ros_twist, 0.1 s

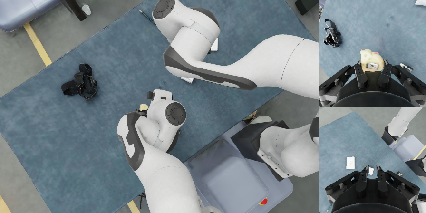R 452 -127 250, -37 -24 -90, -75 65 14, 24. L 406 144 106, 22 23 -95, -63 -71 -32, 61. Camera 302 137 1212, 10 -5 -99, -57 -82 -1

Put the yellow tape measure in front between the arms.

right_twist: {linear: {x: -0.013, y: 0.079, z: -0.054}, angular: {x: -0.26, y: 0.20, z: -0.47}}
right_gripper: {position: 0.024}
left_twist: {linear: {x: -0.044, y: -0.137, z: 0.006}, angular: {x: 0.28, y: -0.33, z: -0.55}}
left_gripper: {position: 0.021}
